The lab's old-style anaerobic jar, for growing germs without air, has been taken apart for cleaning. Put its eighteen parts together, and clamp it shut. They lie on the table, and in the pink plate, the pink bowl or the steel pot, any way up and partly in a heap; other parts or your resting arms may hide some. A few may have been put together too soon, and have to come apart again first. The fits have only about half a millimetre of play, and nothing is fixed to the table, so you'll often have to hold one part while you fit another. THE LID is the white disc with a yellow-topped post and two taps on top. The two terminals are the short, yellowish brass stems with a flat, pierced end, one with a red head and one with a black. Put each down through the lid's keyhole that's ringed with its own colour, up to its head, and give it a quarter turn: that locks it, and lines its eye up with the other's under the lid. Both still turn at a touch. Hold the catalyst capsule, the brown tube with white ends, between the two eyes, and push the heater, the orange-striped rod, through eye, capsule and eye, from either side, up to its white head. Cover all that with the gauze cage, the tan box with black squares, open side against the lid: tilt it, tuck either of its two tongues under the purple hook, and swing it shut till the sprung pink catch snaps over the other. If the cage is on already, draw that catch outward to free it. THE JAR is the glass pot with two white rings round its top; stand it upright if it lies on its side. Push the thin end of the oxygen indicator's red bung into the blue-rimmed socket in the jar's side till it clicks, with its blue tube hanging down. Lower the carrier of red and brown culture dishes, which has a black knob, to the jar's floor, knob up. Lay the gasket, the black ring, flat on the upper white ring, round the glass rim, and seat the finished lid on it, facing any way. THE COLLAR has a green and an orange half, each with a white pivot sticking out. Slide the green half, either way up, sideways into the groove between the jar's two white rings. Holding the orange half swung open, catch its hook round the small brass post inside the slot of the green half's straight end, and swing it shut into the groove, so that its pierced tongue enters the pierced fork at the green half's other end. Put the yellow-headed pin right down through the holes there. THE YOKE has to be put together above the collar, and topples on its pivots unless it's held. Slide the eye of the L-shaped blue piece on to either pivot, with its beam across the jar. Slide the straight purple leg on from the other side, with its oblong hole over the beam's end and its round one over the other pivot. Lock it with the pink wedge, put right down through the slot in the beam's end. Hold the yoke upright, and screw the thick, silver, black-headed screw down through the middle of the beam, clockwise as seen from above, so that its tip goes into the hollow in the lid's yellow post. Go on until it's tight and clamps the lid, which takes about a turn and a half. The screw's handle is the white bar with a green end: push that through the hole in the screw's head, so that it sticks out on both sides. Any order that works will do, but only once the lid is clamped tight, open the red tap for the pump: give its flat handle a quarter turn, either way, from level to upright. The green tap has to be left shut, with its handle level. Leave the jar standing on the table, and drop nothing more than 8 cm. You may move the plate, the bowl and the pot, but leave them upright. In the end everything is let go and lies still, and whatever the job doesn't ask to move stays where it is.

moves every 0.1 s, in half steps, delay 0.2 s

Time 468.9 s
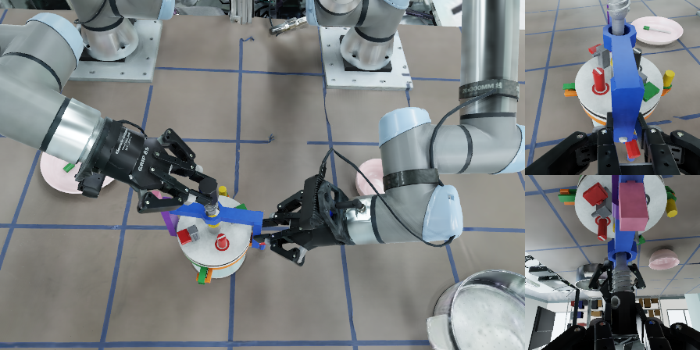C561 R488634315582556489512501599028 L507666313421560512516501599026

R500518502
R500516502
R500516502
R500514502
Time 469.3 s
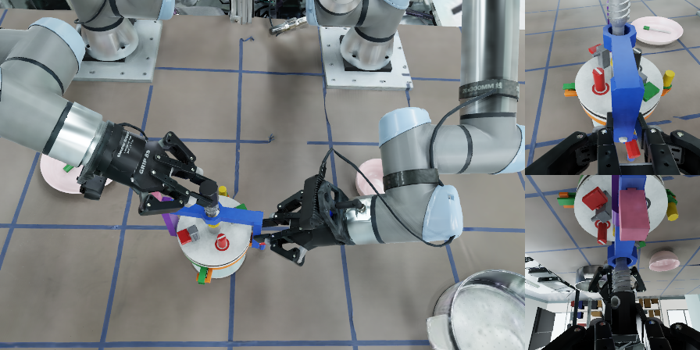C561 R488636315582556489512501599028 L507666313421560512516501599026

R500514502
R500512502
R500512502
R500512502
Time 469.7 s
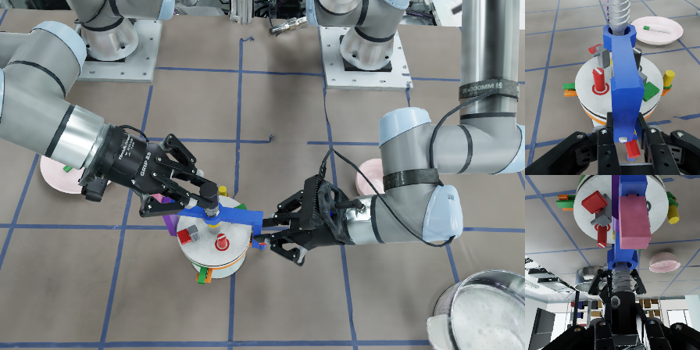C561 R488637315582556489512501599028 L507666313421560512516501599026

R500510502
R500510502
R500510502
R500510502
